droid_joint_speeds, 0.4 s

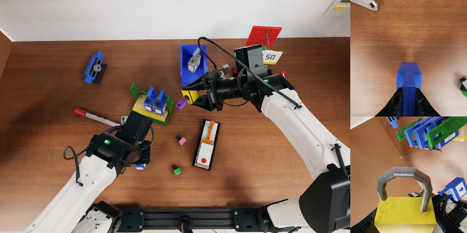R joints 15 96 76 -32 -57 72, 349 -4 237, 10 90 -43, -53 -32 -78, 44. L joints -27 68 49 -60 -6 -26, 204 162 120, 22 0 -98, -1 -100 0, 12. Camera 56 36 790, 37 1 -93, -1 -100 -1

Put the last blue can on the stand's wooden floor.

[0.00, 0.00, 0.00, 0.00, 0.00, 0.00, 0.67, 0.60, 0.66, 0.67, 0.07, 0.26, 1.07, 1.00]
